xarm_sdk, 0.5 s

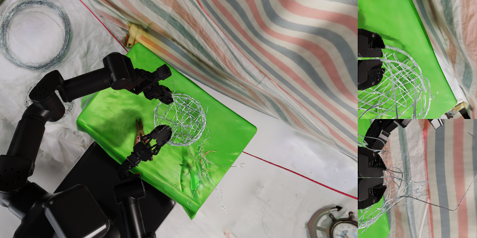R 406 -22 153, 98 -19 -11, -20 -98 -5, 1. L 525 58 63, 18 -55 -82, -54 -75 38, 4. Camera 420 -76 1493, 4 3 -100, 60 -80 0
right.set_servo_cartesian([405.5, -21.8, 153.3, -153.0, -83.2, -38.3])
right.set_gripper_position(7)
left.set_servo_cartesian([525.1, 58.2, 62.7, 155.1, -25.6, -24.7])
left.set_gripper_position(38)

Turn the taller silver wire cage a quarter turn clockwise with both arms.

right.set_servo_cartesian([404.8, -22.4, 149.5, -156.1, -82.5, -35.1])
right.set_gripper_position(206)
left.set_servo_cartesian([523.4, 60.3, 59.9, 155.2, -25.5, -24.4])
left.set_gripper_position(210)
